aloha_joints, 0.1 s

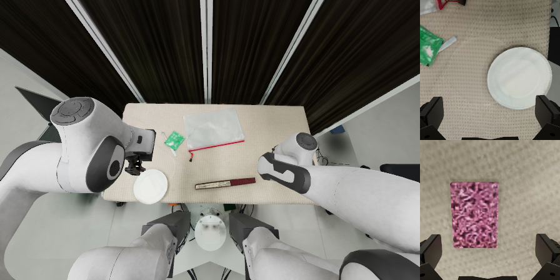R joints -9 0 1 -159 1 159 59, 384 -304 70, 0 0 -100, -92 38 0, 85. L joints 0 -40 0 -153 1 112 45, 333 257 307, 0 1 -100, -100 -1 0, 85. Camera 197 10 866, 36 1 -93, 3 -100 0
[0.009, -0.703, 0.003, -2.663, 0.013, 1.958, 0.784, 1.00, -0.156, 0.008, 0.016, -2.771, 0.013, 2.783, 1.025, 1.00]

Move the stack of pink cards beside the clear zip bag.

[0.009, -0.703, 0.003, -2.663, 0.013, 1.958, 0.784, 1.00, -0.166, 0.082, 0.003, -2.731, -0.015, 2.813, 1.029, 1.00]
